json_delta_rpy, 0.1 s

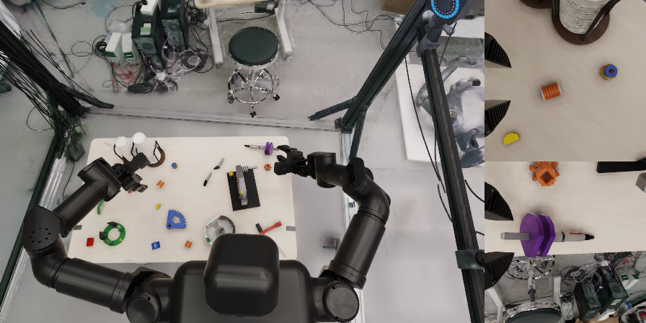R 596 -176 54, 62 41 -66, 73 -1 68, 35. L 432 439 93, 17 -12 -98, -78 -62 -5, 35. Camera 48 -5 1288, 38 0 -93, 0 -100 -1

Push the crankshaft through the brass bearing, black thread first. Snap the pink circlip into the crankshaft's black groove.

{"right": {"grip": 0.36}, "left": {"position": {"x": 4.6, "y": 11.3, "z": -8.6}, "rotation": {"roll": 1.3, "pitch": 1.5, "yaw": -1.5}, "grip": 0.36}}
